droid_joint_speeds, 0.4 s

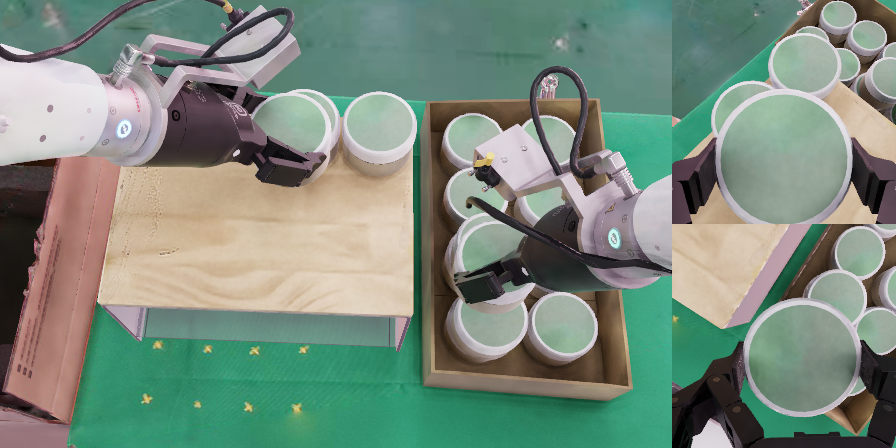R joints 122 -59 -87 81 -89 -80 106, 498 -128 261, 26 19 -95, 56 -83 -1, 83. L joints -115 60 78 -59 84 64 -68, 616 87 306, 42 -45 -79, -73 -68 -1, 84. Camera 235 28 969, 39 1 -92, 4 -100 0

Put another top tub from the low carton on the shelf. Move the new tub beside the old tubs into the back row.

[-0.02, -0.20, 0.00, -0.01, -0.04, 0.06, 0.11, 0.28, -0.02, 0.02, -0.04, 0.44, -0.06, 0.06, 0.27, 0.28]
